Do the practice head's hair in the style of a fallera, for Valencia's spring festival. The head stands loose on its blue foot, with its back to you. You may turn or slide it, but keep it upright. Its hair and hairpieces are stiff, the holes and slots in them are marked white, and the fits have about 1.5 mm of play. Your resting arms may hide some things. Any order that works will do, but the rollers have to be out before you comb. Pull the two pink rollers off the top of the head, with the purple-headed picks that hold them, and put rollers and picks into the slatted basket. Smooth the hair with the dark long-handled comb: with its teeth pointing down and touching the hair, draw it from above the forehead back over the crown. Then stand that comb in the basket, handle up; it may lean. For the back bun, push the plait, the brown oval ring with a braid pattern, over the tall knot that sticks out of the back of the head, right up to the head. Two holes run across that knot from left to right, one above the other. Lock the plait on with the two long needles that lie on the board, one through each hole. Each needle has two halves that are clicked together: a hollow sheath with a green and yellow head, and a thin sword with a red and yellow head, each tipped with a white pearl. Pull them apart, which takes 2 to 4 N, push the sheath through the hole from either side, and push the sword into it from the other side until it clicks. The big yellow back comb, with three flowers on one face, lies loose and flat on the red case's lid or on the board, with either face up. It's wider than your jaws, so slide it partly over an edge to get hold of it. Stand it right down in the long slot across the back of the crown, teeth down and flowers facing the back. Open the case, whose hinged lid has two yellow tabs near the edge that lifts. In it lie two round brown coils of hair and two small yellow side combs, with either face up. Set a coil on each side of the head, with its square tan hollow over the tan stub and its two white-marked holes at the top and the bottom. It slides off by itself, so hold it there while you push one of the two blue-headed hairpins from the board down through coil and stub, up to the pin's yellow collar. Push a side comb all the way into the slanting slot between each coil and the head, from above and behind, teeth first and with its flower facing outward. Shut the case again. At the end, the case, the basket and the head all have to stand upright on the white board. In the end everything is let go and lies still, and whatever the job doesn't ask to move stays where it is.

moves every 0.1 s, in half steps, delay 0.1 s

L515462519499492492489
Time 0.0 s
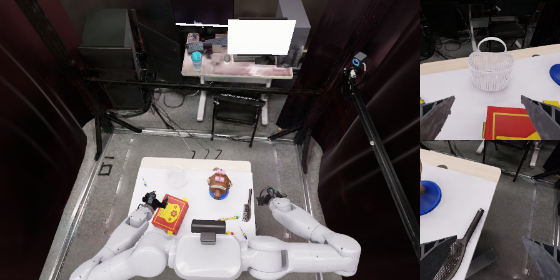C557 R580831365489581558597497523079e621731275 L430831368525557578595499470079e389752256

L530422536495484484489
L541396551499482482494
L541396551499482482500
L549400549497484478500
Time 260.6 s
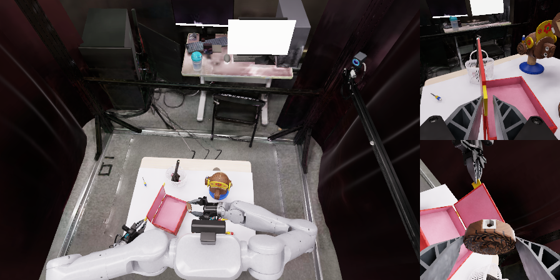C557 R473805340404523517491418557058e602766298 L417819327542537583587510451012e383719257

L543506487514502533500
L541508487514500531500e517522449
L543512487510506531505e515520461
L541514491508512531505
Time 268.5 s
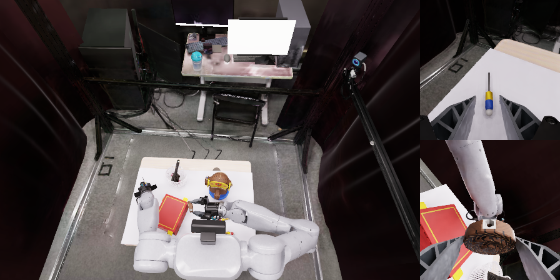C557 R475804340404524517490420559058e603765297 L392863395464562570589501545027e430793279

R530486508
R527488510496502496490
R527488510496502496490
R522490507
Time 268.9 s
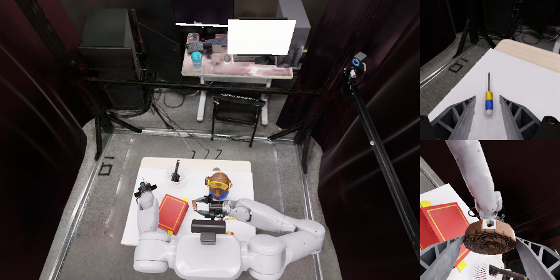C557 R481802341405527517488422561058e607760295 L392863395464562570589501545027e430793279

R522492507496502498490
R524490508494502496490
R527486510496502496490
R529488510496502496490
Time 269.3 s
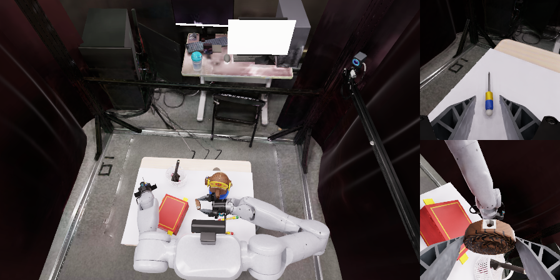C557 R485800342406530517487424563058e609757294 L392863395464562570589501545027e430793279

R530490508496502496490
R530488508496502496490
R528488508496502498490
R522490507
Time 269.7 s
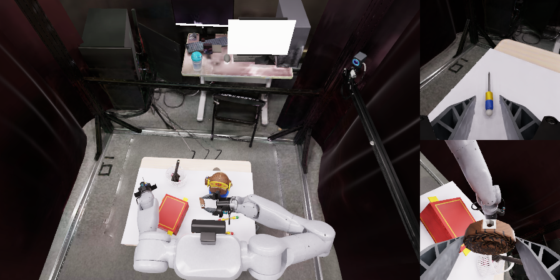C557 R491798343407533517486426566058e612752292 L392863395464562570589501545027e430793279

R522494507496502496490
R525496510494504496490
R529494514494504496490
R529496512492504495490
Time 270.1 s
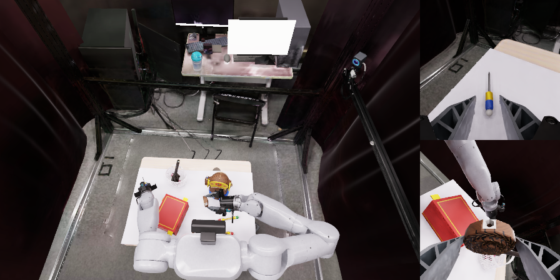C557 R496797345408536517486430570058e614749290 L392863395464562570589501545027e430793279

R529494514494504496490
R529496512494502494490
R529496512494502496490
R521496511496504498490
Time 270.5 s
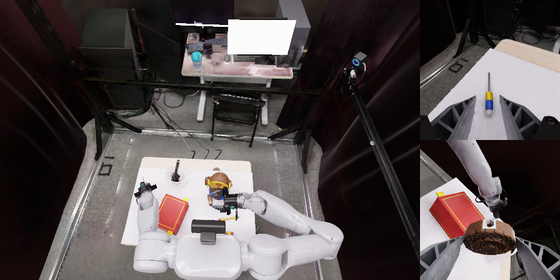C557 R501796347410539517485433573058e616746289 L392863395464562570589501545027e430793279

R523500514494504496490
R525500514492504495490
R529502518494504496490
R531504516492504493490
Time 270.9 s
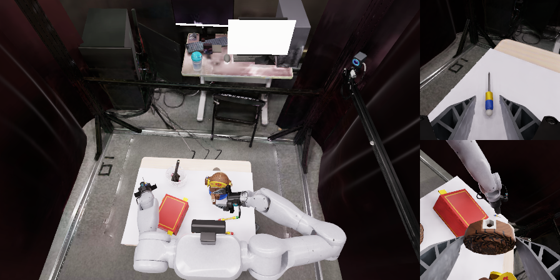C557 R505796348411542517485437576058e617743288 L392863395464562570589501545027e430793279

R531502516492506493490
R529500518492506495490
R529502518492504495490
R519502513
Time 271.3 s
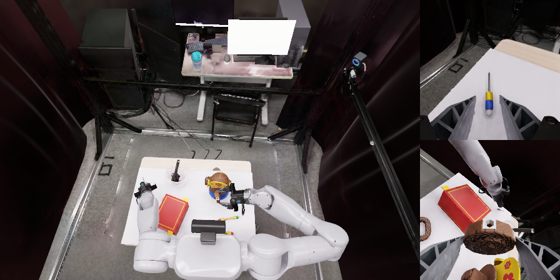C557 R511797351413547517485443581058e617741287 L392863395464562570589501545027e430793279

R519502513496504498490
R523506514492504497490
R527508518490506495490
R525508520490506495490
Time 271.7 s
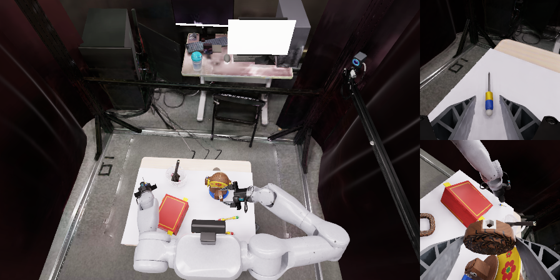C557 R515798353414549516485447584058e618741287 L392863395464562570589501545027e430793279

R525508520492506495490
R525508518492506497490
R521506515492504497490
R523508516492504497490
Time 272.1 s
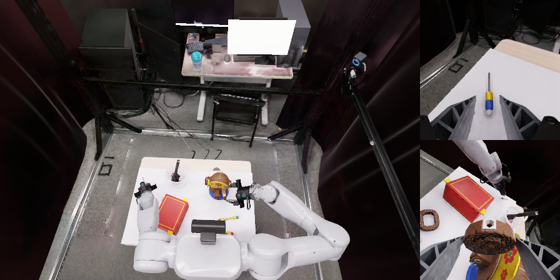C557 R520800356416553516487453587058e618740287 L392863395464562570589501545027e430793279

R521508517492506497490
R523510518492506497490
R523510518492504499490
R523510520490506499490
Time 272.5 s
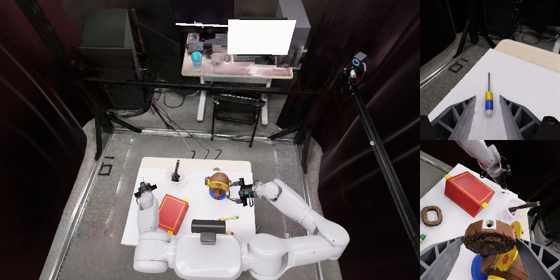C557 R525802358418555515489459591058e617740288 L392863395464562570589501545027e430793279

R521510519490506497490
R519508517492504497490
R521508517492504499490
R521510519492506499490
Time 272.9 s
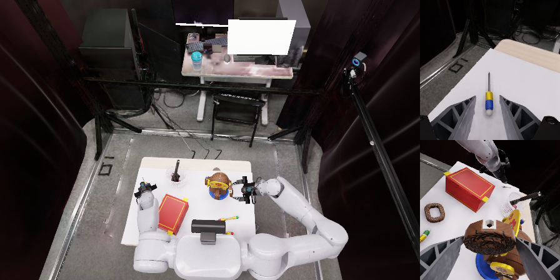C557 R529804361419557514491465593058e617741289 L392863395464562570589501545027e430793279

R521510519492506499490
R521510517492506501490
R523512518492506501490
R523512518492506499490
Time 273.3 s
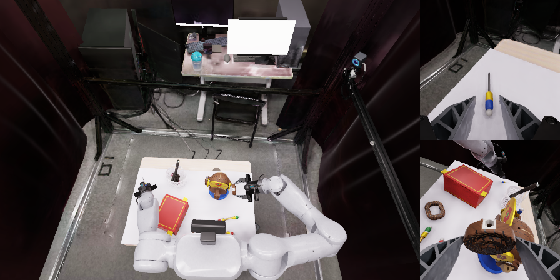C557 R534807365420558514495471596058e616742291 L392863395464562570589501545027e430793279

R521512517492506499490
R513508513494504500490
R511510513494504502490
R513514515494506502490
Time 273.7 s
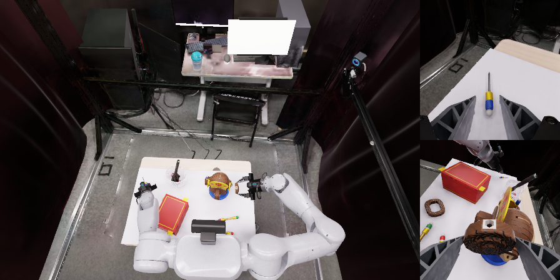C557 R538809367420559513498476597058e616743292 L392863395464562570589501545027e430793279

R517518517492506501490
R515520515492506501490
R515520517492506501490
R513518515492506503490
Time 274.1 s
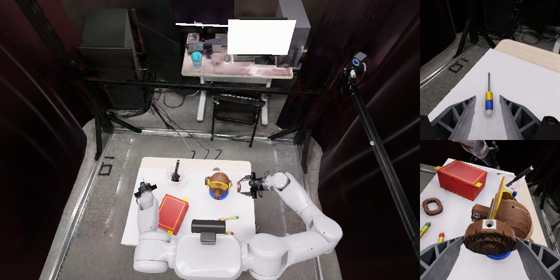C557 R541812371421559514503481598058e614745294 L392863395464562570589501545027e430793279

R515520517492506503490
R509514511494504502490
R505518510496504502490
R503522512494504504490
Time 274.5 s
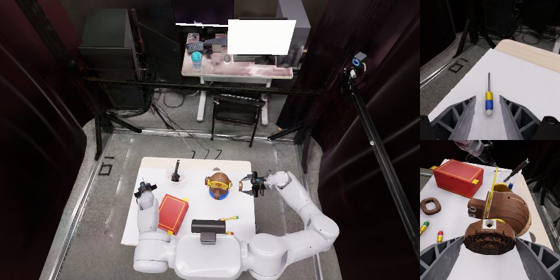C557 R544815373420559514507485599058e613747296 L392863395464562570589501545027e430793279

R503528512492504503490
R501528512494504504490
R501526512494506504490
R503526512494506502490
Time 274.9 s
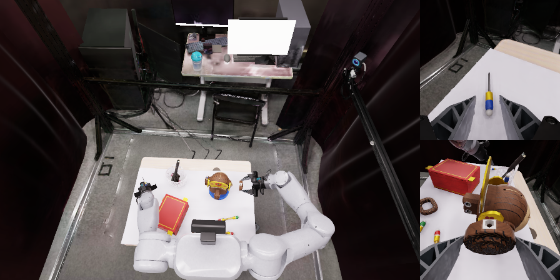C557 R545821376419558514511490599058e610750299 L392863395464562570589501545027e430793279

R503528512494504502490
R499520508496504504490
R493520508496504504490
R493526510
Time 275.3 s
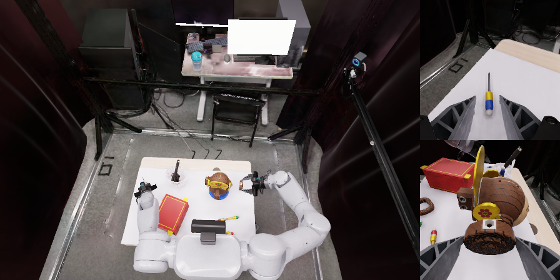C557 R546825379419557515514494599058e608753301 L392863395464562570589501545027e430793279

R489528509496502502490
R489528507496504504490
R490526505
R492526505498502502490
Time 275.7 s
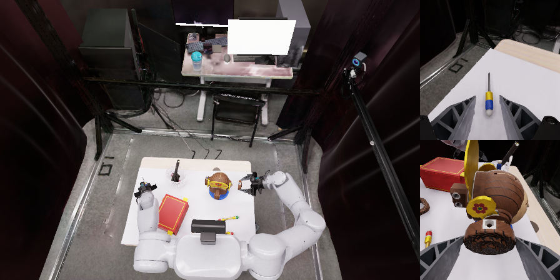C557 R544830380419556515515495599058e605756304 L392863395464562570589501545027e430793279

R491522507498502502490
R492520505496502502490
R492518503
R492514503498502502490
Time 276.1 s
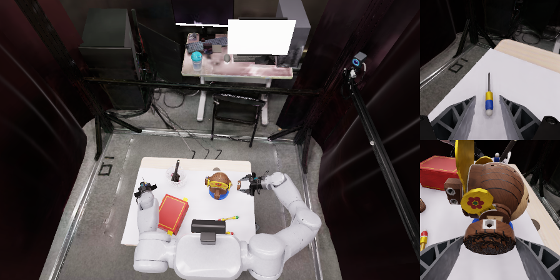C557 R543834382418556516517497599058e603759306 L392863395464562570589501545027e430793279

R490512503
R490512503
R490510503500502502490
R492510503
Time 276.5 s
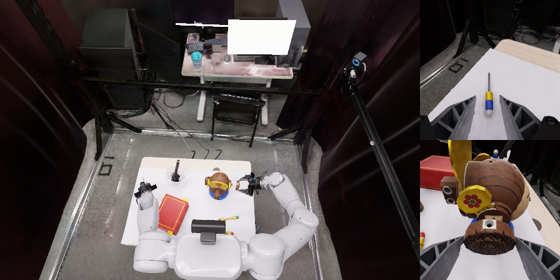C557 R542836382418555516518498598058e601760307 L392863395464562570589501545027e430793279

R492508503
R492508503498502502490
R494508504
R494508504
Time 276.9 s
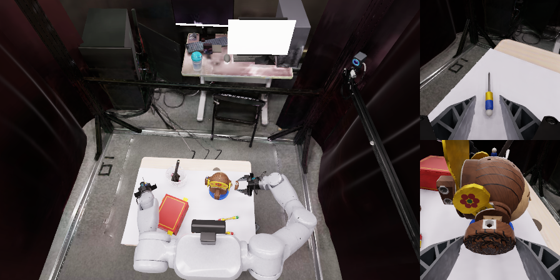C557 R541837383418555516519499598058e600761307 L392863395464562570589501545027e430793279

R492508501
R492508501
R492508501
R492508501
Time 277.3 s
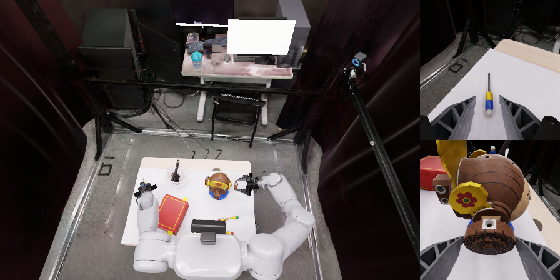C557 R539839384418554516519499598058e598762308 L392863395464562570589501545027e430793279

R492508501498502500490
R494508504
R496506502
R498504500
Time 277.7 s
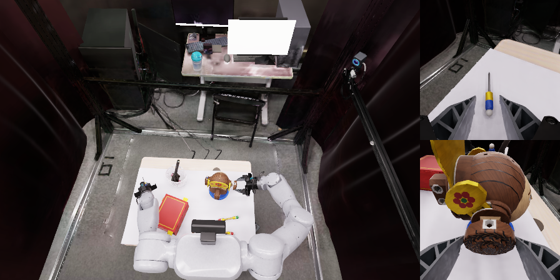C557 R538840384418555517520500598058e598763309 L392863395464562570589501545027e430793279

hold
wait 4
L498504502
L498508504
L498510504
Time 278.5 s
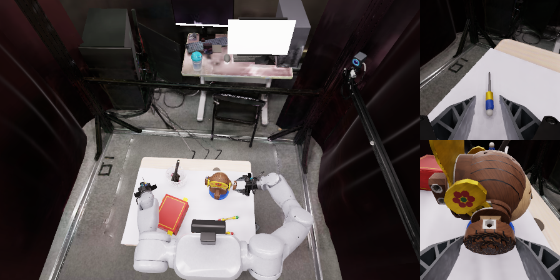C557 R538840384418555517520500598058e597763309 L392864396464562570589500545027e430793280

L500510506
L500510506
L500510506
L500510504
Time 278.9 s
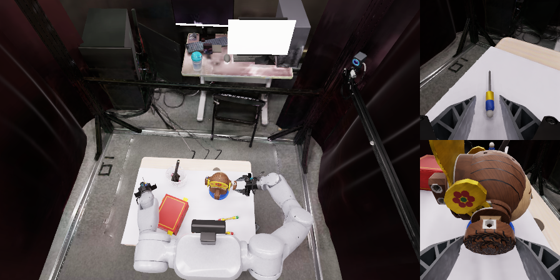C557 R538840384418555517520500598058e597763309 L391866397464562570589500546027e430792282

L500510504
L502510504
L502512504
L502512504
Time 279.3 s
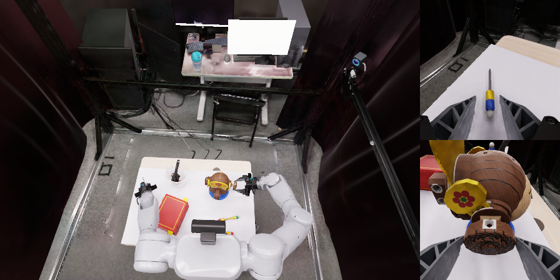C557 R538840384418555517520500598058e597763309 L391868397464561570589500546027e430792283

L502512502
L502510502
L502512502
L502512504
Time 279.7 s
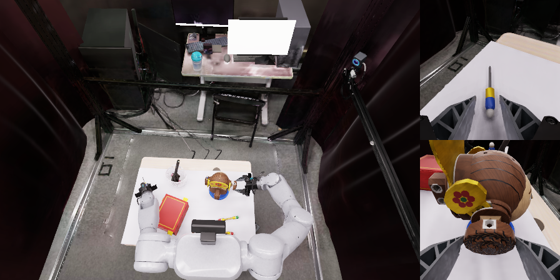C557 R538840384418555517520500598058e597763309 L391870397464561570589501546027e430792285

L502512502
L502510502
L502506500
hold
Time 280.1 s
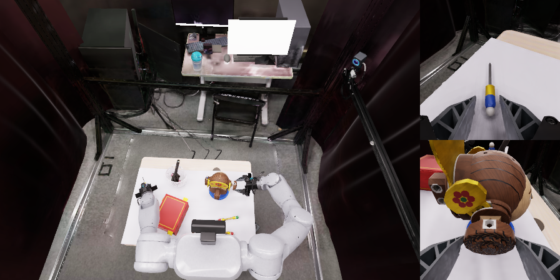C557 R538840384418555517520500598058e597763309 L390872397464562570589501546027e431792287

hold
hold
L502500502500500500473
L502500502500500500473
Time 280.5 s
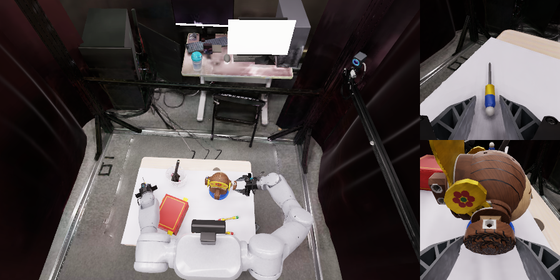C557 R538840384418555517520500598058e597763309 L391872398464562570589501546021e431792287

L502502500500500500486
L500502500500500500490
L500502500500500500490
L500502500500500500490
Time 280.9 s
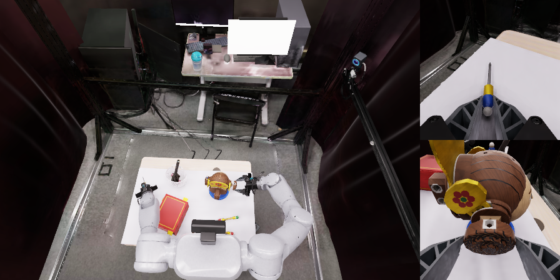C557 R538840384418555517520500598058e597763309 L391872398464561570589500546011e431792287

hold
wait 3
L500478498
L500456498
L494440502
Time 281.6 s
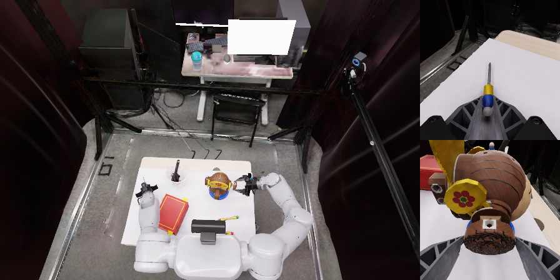C557 R538840384418555517520500598058e597763309 L392870398464562570589500545011e431792286

L492440501
L494462500
L494484500
L494498496
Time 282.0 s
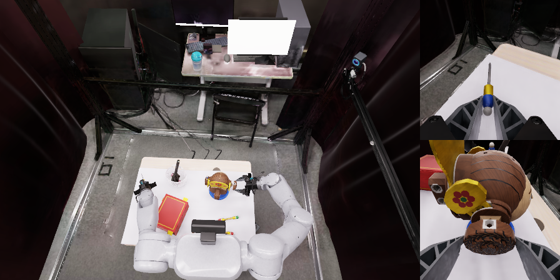C557 R538840384418555517520500598058e597763309 L391861398464561571589500545011e430792281

L494498498
L494498498
L496498500
L496498500
L494498498
L496498498
L496498500
L496498500
L496498500
L496498500
L496498500
L496498500
L496498500
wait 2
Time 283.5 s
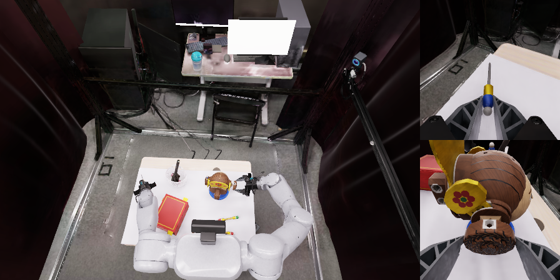C557 R538840384418555517520500598058e597763309 L391861398464561570589500545011e429792281

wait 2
L502496504502500502490e500500502
L505482518504504506490e502500506
L515462541507508511490e501500514
L524436564513512517490e501498522
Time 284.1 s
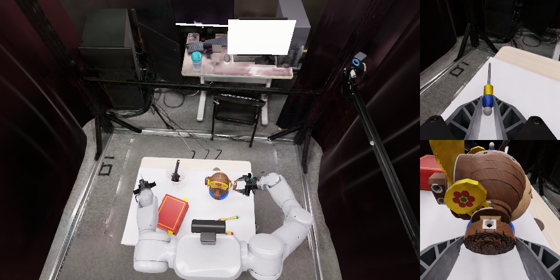C557 R538840384418555517520500598058e597763309 L391859400463559572590503544011e429792282

L533414580519516523490e498496526
L542392593524520528490e498494532
L555368604528522532490e499494538
L569346609532524536490e499490544
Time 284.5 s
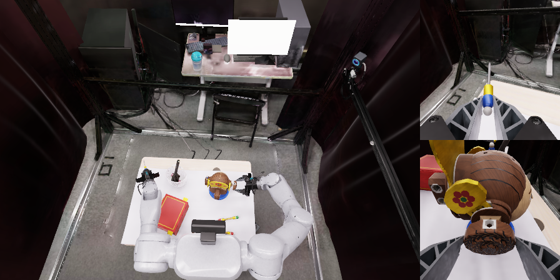C557 R538840384418555517520500598058e597763309 L397840416463542583593514535011e429791288

L587320610537526541490e499488550
L605300603543528545490e499484552
L628282593547532547490e498482556
L647268574551534549490e498478558
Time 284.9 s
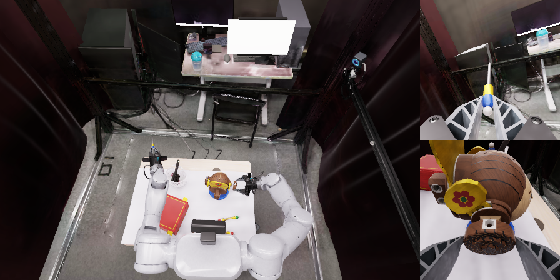C557 R538840384418555517520500598058e597763309 L415803437472506596591535524011e429789297

L667258547557534552490e496474560
L687258518561536552490e496470560
L705264485563538554490e496466562
L716278450565538554490e496462560
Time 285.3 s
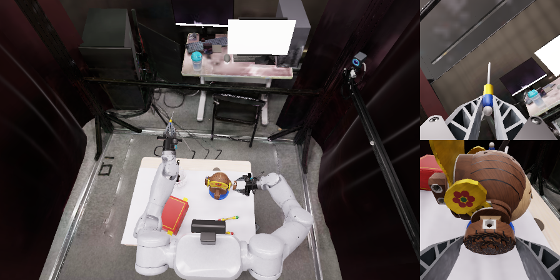C557 R538840384418555517520500598058e597763309 L450754445503461592578559523011e428783309

L726300415568538557490e496458560
L728332385568540559490e496454558
L724370358568542559490e496450556
L713410340568540561490e497448552
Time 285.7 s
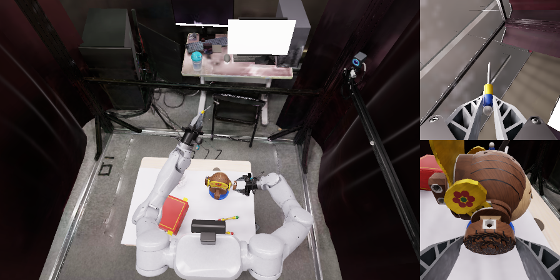C557 R538840384418555517520500598058e597763309 L496716425548434557557573537011e428775321

L698454329566538562490e495444548
L674494323564538562490e493442546
L650534327562538562490e493440542
L623568340560534562490e496440538
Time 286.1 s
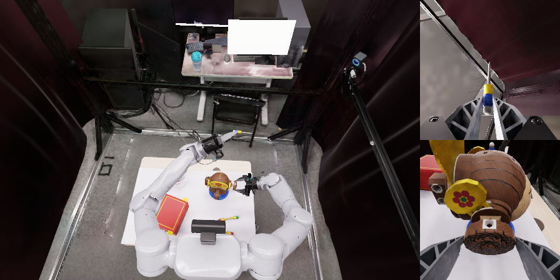C557 R538840384418555517520500598058e597763309 L535709390586449508537571560011e426764330

L596596358558532564490e496440534
L566614378556528564490e494440530
L539624402554524562490e492440526
L513630425550522559490e493442522
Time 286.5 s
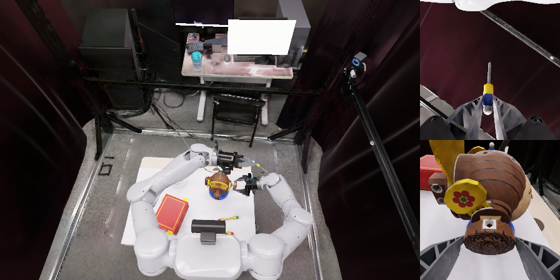C557 R538840384418555517520500598058e597763309 L553730362597497476522555581011e425752337

L493630449546518557490e493444518
L478622470543514553490e493446514
L465612488541512551490e495450512
L456600503537508547490e495454508
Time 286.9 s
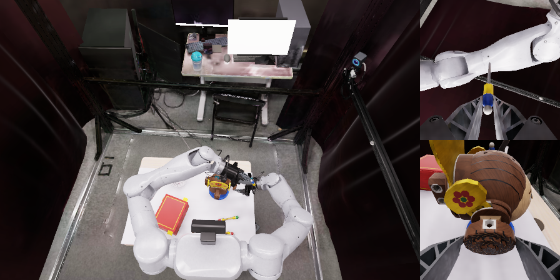C557 R538840384418555517520500598058e597763309 L551757353585544472514533593011e424741340

L451584513533506542490e494458506
L449572517530504538490e496462504
L453558521526504532490e496466502
L457546521522502528490e498472502
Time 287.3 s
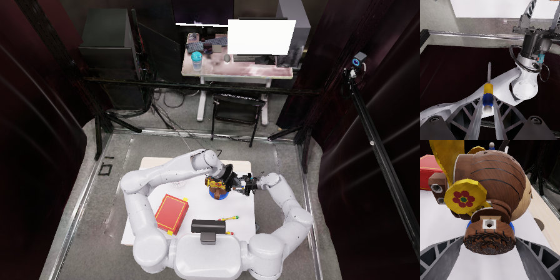C557 R538840384418555517520500598058e597763309 L541773356568572482512514598011e423733341

L465534520517500521490e498478502
L475524514511500515490e498484500
L483516509507500511490e500490500
L492508503e500496500
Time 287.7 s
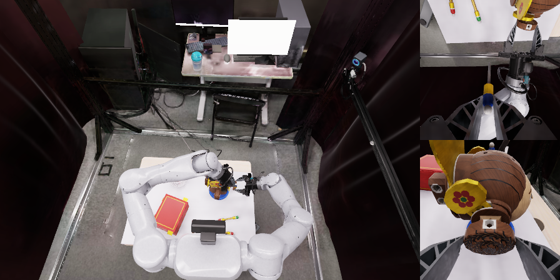C557 R538840384418555517520500598058e597763309 L535779360557581490511505599011e423729341

L498504500
L498502500
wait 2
L498522524
L501542546
